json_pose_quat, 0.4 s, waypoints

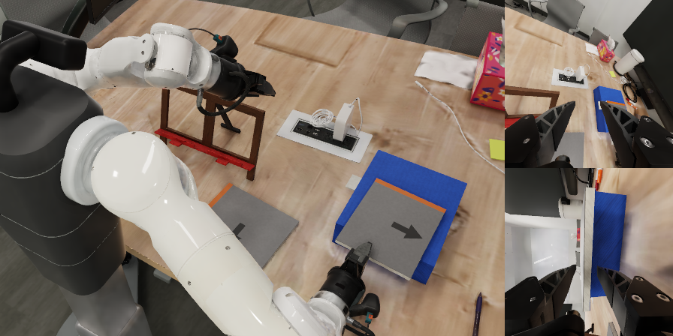R 290 -481 83, 99 -10 -11, -11 1 -99, 35. L 410 -177 305, 64 -44 -63, -11 -86 49, 43. Camera -346 -552 1009, 59 31 -74, 47 -88 0
{"right": {"position": [0.290, -0.481, 0.083], "rotation": [0.446, -0.499, 0.551, -0.498], "gripper": 0.035}, "left": {"position": [0.410, -0.177, 0.305], "rotation": [0.258, 0.902, 0.038, 0.344], "gripper": 0.043}}

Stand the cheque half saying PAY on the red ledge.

{"right": {"position": [0.299, -0.482, 0.082], "rotation": [0.451, -0.496, 0.552, -0.496], "gripper": 0.000}, "left": {"position": [0.409, -0.177, 0.306], "rotation": [0.258, 0.902, 0.037, 0.345], "gripper": 0.042}}
